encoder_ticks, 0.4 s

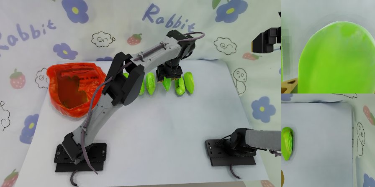R joints -13 77 97 -83 -5 -11, 277 -357 310, 46 -1 -89, -1 -100 1, 94. L joints -49 146 137 -79 0 -57, 324 -68 51, 2 -2 -100, 13 -99 3, 50. Camera -51 93 640, 45 -4 -89, -4 -100 3
1904,2928,3157,1100,1994,1922,94,1488,3710,3607,1147,2053,1403,50

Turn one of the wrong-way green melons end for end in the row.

1904,2928,3157,1100,1994,1922,94,1487,3734,3605,1155,2053,1415,45
